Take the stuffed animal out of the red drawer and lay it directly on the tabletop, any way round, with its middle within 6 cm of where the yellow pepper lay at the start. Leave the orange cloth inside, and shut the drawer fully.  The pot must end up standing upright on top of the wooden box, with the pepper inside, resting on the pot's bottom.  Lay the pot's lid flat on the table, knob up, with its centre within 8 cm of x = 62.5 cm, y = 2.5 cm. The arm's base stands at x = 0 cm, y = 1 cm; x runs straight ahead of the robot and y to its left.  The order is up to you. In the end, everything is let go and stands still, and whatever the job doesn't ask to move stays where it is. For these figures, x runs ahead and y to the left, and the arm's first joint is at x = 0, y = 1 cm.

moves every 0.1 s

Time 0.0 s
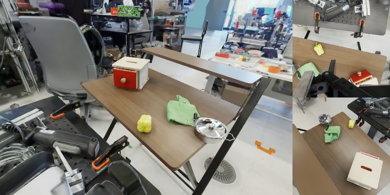C530 R477479357475597495419482555089e405409282

R508509499501496499460
R516517497501491499460
R532534495503483497460
R545548491503476496460
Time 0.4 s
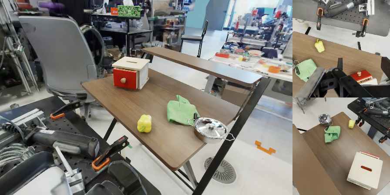C530 R481484357477597495414482547062e406409283

R556559489504471496467
R560565488504468495477
R563567488505466495486
R563566488505465495500
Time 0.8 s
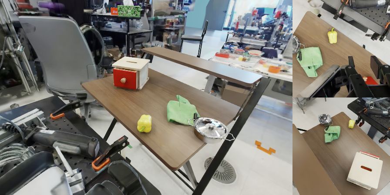C530 R498503354483598494403484518034e415410290

R563565488505465495500
R564564488504465494500
R564564488504465494500
R564564489504465494500
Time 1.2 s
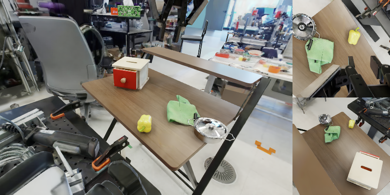C530 R515523351490599494402489483034e425414298

R564564489504467495500
R566563491504469496500
R567563494505469496500
R569564496506468496500
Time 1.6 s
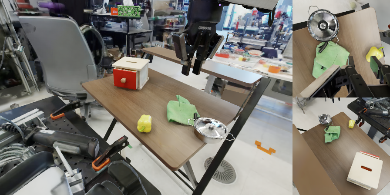C530 R532543347497600496412495453034e438421306

R566562498505473497500
R562560499505479497500
R552548502504487498500
R543537504503492499500
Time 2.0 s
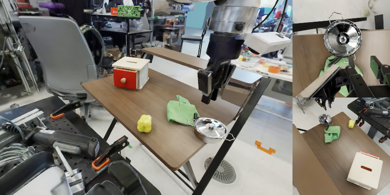C530 R546560344500600498423498436034e451431311

R530521507503496500500
R520508509503497499500
R513501509503498499500
R509497507503499500500
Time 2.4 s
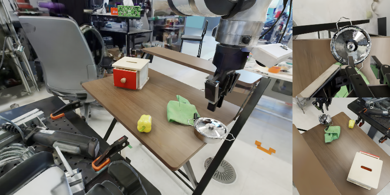C530 R551565345500600498424498435034e456436313

R507497506
R507498505
R505499503
R503501501
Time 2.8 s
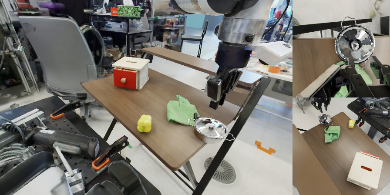C530 R552564346500600500425500434034e456437313

hold
hold
R498500501
R498499501
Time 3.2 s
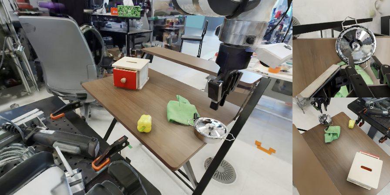C530 R553564346500600500425500434034e457437312

R498498500
hold
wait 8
R500509498
R502520496
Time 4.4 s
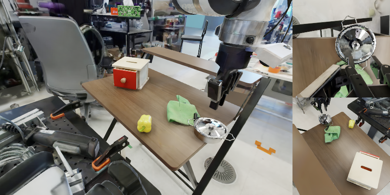C530 R552564346499600500425500434034e457438313

R502534496
R504547496
R506547498
R507542501
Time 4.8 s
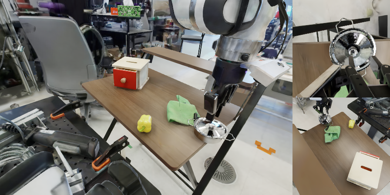C530 R551574344497600499424497435034e460441314

R508532504501499497500
R509524505501499497500
R509515506501499497500
R509510505502499497500
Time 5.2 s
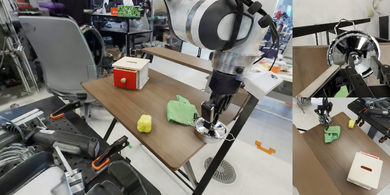C530 R551580344498600498424497435034e462445315

R509507505502499497500
R508506504502499498500
R508506504
R508506504
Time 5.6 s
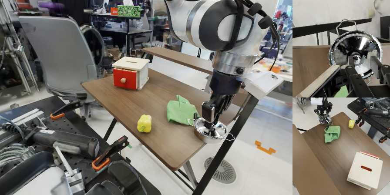C530 R552581344498600499424498435034e462445315

R507506503
R504505502
R502503501500500499466
R501501501500500499466
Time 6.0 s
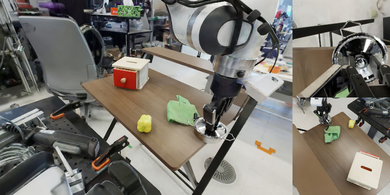C530 R553582345500600500425500434026e463447315

R500499501500500500469
R499498500500500500478
R499498500500500500483
R499498500500500500483
R499498500500500500483
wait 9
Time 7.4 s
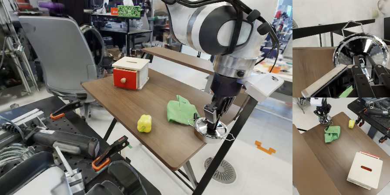C530 R554582345500600500425500434017e463447315

hold
R498500499
R498501499
R498501499
R498501499
R498501499
R498501499
R498500499
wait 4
R500488500
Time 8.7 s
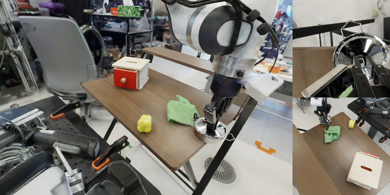C530 R553582345500600500425500434017e463446315

R499477500
R495471505
R489469509
R476478522
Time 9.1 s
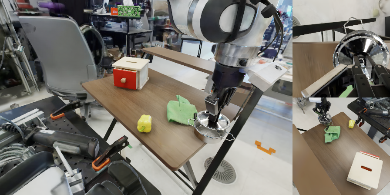C530 R553575347501600502425502434017e460442314

R466488533
R454497547497502501490
R447501556497502501490
R444502561497503500490
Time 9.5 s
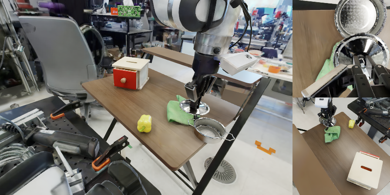C530 R539573362498600502426500433017e454439319

R446502561498503499490
R448501559498503498490
R450501558498503497490
R453505556498503497490
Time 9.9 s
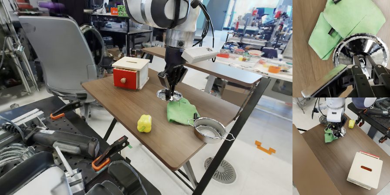C530 R521574382497600502425499433017e448437325

R455509555498503497490
R466519544498502497490
R476529535498502496490
R490538521498503496490
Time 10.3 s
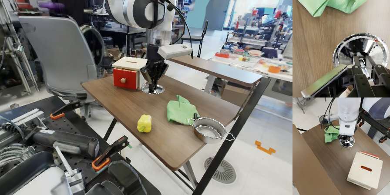C530 R507577396497600501425499433017e443438331

R500544512498503497490
R506540506498502497490
R511534505499502497490
R512522507499502497490
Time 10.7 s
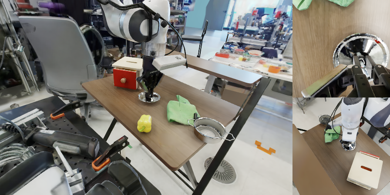C530 R505587396498600500425498434017e445443335

R513514509499502497490
R512508509500502497490
R512506509500502497490
R511506508499502498490
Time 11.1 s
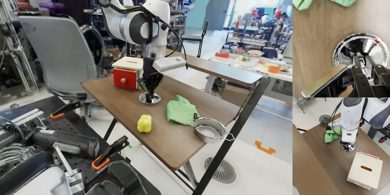C530 R505588397498600500425499434017e445444335

R510507507499502498490
R509507506
R506506504
R503504502
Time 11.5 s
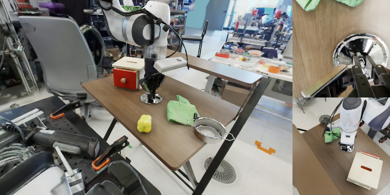C530 R508589398500600500424500435017e446446336

R502501500
hold
R499499498
R498499498
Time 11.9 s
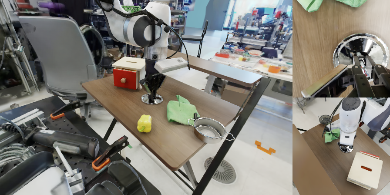C530 R508590399500600500424500435017e446447337

R498499499
R498499499
R498499499
R498499498
R499499498
R499499498
R499499498
R499499498
R499499498
R499499498
R499499498
R499499498
R499499498500500500515
R499499499500500500515
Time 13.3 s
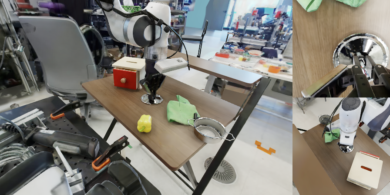C530 R508590398500600500424500435020e447447336

R499499499500500500515
R499498499500500500508
R499498499
R499498500
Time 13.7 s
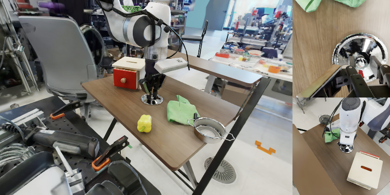C530 R508590398500600500424500435032e446447336

hold
hold
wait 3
R500489500
R501477499
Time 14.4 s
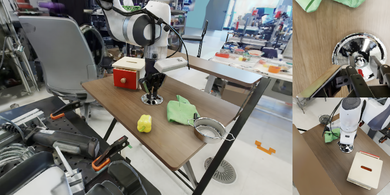C530 R508588398500600500424500435032e446445336

R506471490
R510468481
R520469463
R528471448
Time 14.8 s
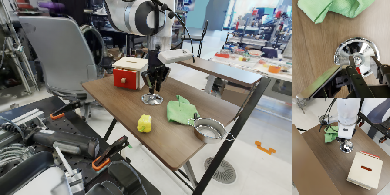C530 R512580393500600500423500436032e445440331

R533476438500500500500
R535481434500501500500
R537485430
R538488428
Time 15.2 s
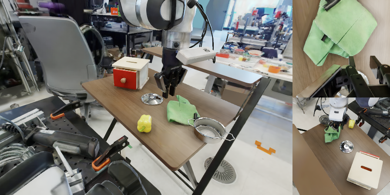C530 R523574373500600499422500438032e448435322

R540489426500500500500
R542489425
R540489430501500500500
R539489434501500501500
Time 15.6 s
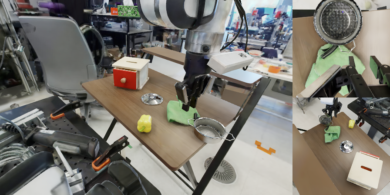C530 R536571350500600499421500439032e452433313

R531491450
R525493464
R517495484
R511498498
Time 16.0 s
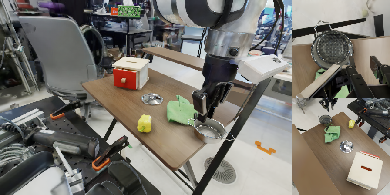C530 R542569336500600499420499440032e454432308

R508499505
R507500506
R507500506
R506500506
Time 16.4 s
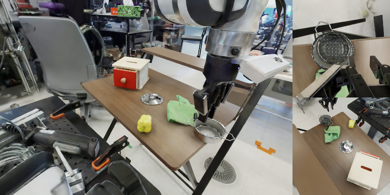C530 R543568336500600499421499439032e454432308

R506501506
R505502505
R504503504
R502504502
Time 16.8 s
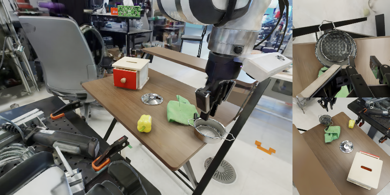C530 R544568338500600500421500439032e454432308

R501504501
R500503500
hold
hold
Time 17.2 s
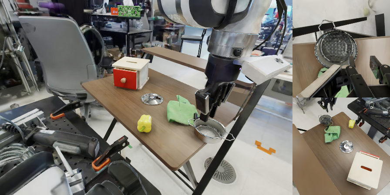C530 R544569338499600500421499439032e455434309

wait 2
R499508501
R497518502
R497533503
R498544503
R500545503
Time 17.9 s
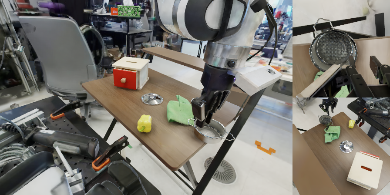C530 R542577338498600499421498439032e457437310

R502542502
R504534502
R505527503
R506517503
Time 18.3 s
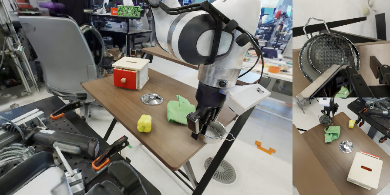C530 R542587338498600498421497439032e461442312

R506509503
R505504502
R505501502
R504501501
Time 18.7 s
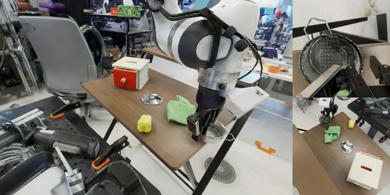C530 R543588339499600499421498439032e462444313

R503501501
R501502500501501499468
R500501499500501499468
R499501499500500500470
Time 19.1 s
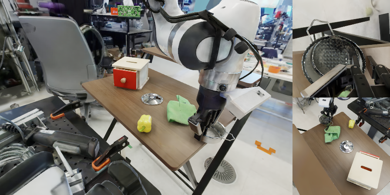C530 R543589339500600500421500439015e462444312

R498500500500500500480
R498500500500500500489
R498500500500500500491
R497500499500500500491
R497500499500500500491
R497500499
R497500499
R497500499
R497500499
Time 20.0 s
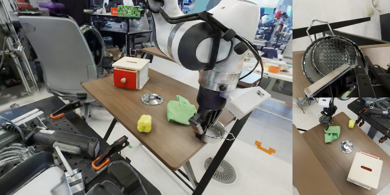C530 R544589339501600500421501439009e463444312

R497500499
R497500499
R497500499
R497500499
R497500499
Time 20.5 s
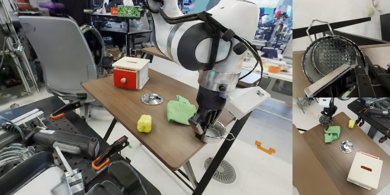C530 R544589339501600500421501439009e462444312

R497500499
R498500499
hold
hold
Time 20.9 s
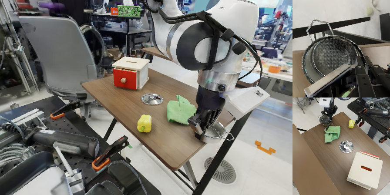C530 R543589339501600500421501439009e462443312

hold
R499488499
R499476499
R500457500
R502438502
R501435505
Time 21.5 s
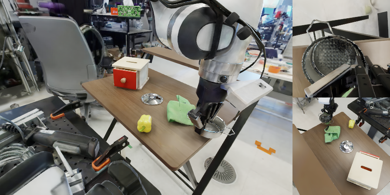C530 R542581339499600501421500439008e459439311

R499440507
R489456517
R482470527
R470478545497501499492
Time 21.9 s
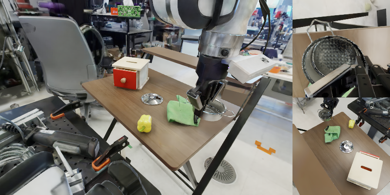C530 R539570344499600502421500438008e453432309

R463479558497502499492
R458477567497502499492
R456475571498502498492
R456473570498502498491
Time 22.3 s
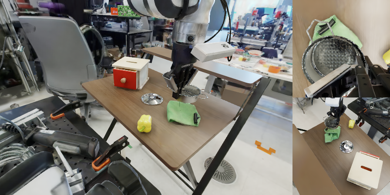C530 R524567365498600501422499438008e446429315

R457473568498502498492
R458473567498502498492
R460473568498502497492
R461474568498503497492
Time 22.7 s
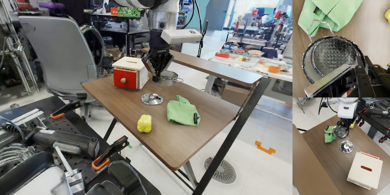C530 R508562385498600501422499437008e439427319

R464474569499503497492
R468478567499503497492
R472482565499503497492
R472487568498503497492
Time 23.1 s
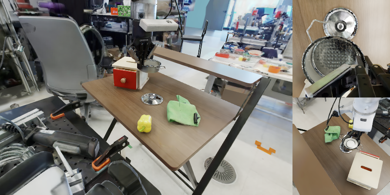C530 R493557404498600501422499438008e434427324

R470491574498502497492
R468495579498502497492
R467497583498502497492
R472498576499503497492
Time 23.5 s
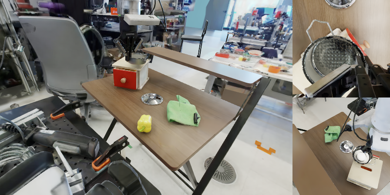C530 R478556423498600501422499437008e431431331

R478498569499503497492
R491502551499503497492
R500506538498503497492
R508510525499503497492
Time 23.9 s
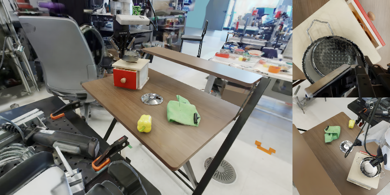C530 R471558435497600501422498438008e430436338

R511513518499503497492
R511509514499502496492
R511503514500502496492
R511500513500502496491
